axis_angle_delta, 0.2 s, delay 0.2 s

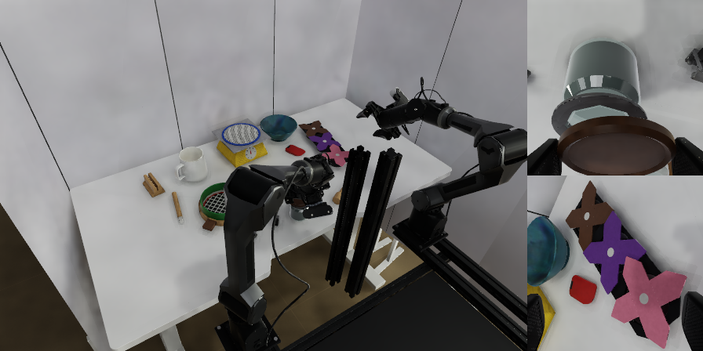R 296 -332 182, 77 0 -64, -56 -49 -67, 78. L 213 2 89, 47 -14 -87, 28 96 0, 61. Camera -393 497 848, 64 -40 -66, -53 -85 0

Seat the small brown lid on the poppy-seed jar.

right position: 0.0 0.0 0.0; rotation: -0.89 0.34 0.31 0.1; gripper: 7.8
left position: 0.9 -1.2 -1.0; rotation: -0.59 -0.80 0.07 0.7; gripper: 5.6
